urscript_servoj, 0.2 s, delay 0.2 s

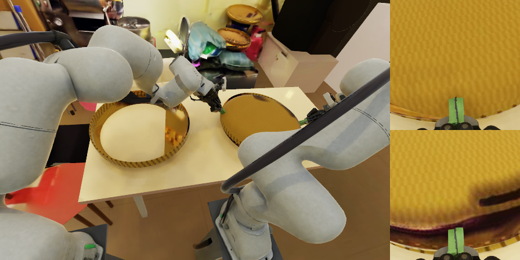R joints -74 50 9 -78 25 89 -143, 344 -754 91, 26 71 -65, 94 -35 -2, 0. L joints -24 56 -27 -80 -40 141 103, 476 -362 88, -28 -70 -65, -93 35 3, 0. Camera -107 -3 713, 60 -23 -77, -23 -97 11
servoj([-1.2868, 0.8720, 0.1484, -1.3557, 0.4374, 1.5573, -2.4898]) # right
rq_move(254) # right
servoj([-0.4176, 0.9713, -0.4779, -1.4027, -0.6929, 2.4529, 1.7954]) # left
rq_move(254) # left

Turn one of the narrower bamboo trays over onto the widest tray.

servoj([-1.2854, 0.8611, 0.1444, -1.3876, 0.4275, 1.5886, -2.5177]) # right
servoj([-0.4339, 0.9736, -0.4683, -1.3995, -0.6835, 2.4847, 1.7921]) # left
